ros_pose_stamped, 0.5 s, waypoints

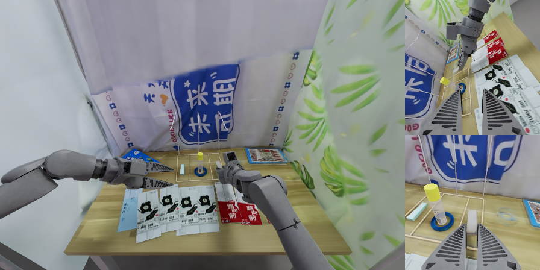R 650 -69 64, 80 17 -58, 24 -97 6, 23. L 501 153 160, 41 -70 -58, -82 0 -58, 46. Base. Camera 48 23 650, 84 0 -54, 0 -100 0
right_pose: {position: {x: 0.6499, y: -0.0692, z: 0.0638}, orientation: {x: -0.880, y: -0.121, z: -0.458, w: 0.032}}
right_gripper: {position: 0.0232}
left_pose: {position: {x: 0.5010, y: 0.1531, z: 0.1604}, orientation: {x: 0.543, y: -0.703, z: 0.455, w: 0.059}}
left_gripper: {position: 0.0465}
base: {forward: 0.0000, left: 0.0000, turn_left: 0.000}

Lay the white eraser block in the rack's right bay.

right_pose: {position: {x: 0.6890, y: -0.0565, z: 0.0320}, orientation: {x: -0.886, y: -0.040, z: -0.462, w: 0.022}}
right_gripper: {position: 0.0117}
left_pose: {position: {x: 0.5009, y: 0.1532, z: 0.1607}, orientation: {x: 0.542, y: -0.704, z: 0.455, w: 0.059}}
left_gripper: {position: 0.0476}
base: {forward: -0.0001, left: 0.0000, turn_left: 0.000}
